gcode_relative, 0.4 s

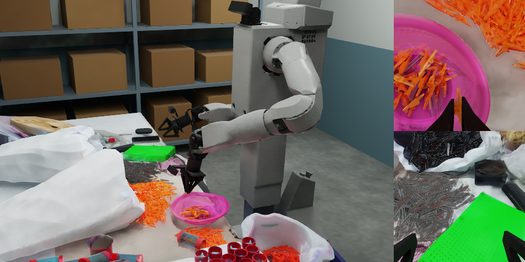R 444 -251 156, 93 0 -37, 1 -100 2, 89. L 482 273 92, 23 0 -97, 15 -99 4, 8. Camera 951 1708 897, -31 -89 -34, -94 33 0

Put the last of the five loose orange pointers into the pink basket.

T2 G91 G1 X-5.2 Y23.6 Z-24.9 A0.2 B0.6 C1.5 S24.3
